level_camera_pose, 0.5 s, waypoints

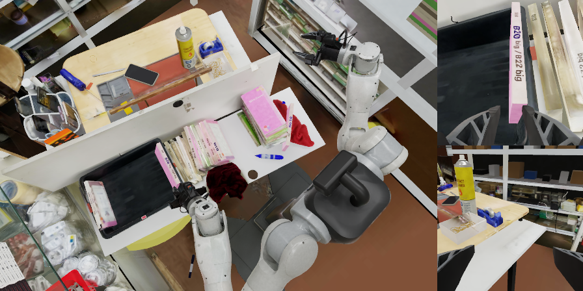R 321 1057 719, -86 28 43, 44 -2 90, 80. L -163 1192 171, -50 69 53, 85 26 46, 22. Camera 1296, -1 96 28, 100 1 0
R580764430414528543544498590080 L459798293450569553585526546022

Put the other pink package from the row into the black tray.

L476790297477571567591492540031
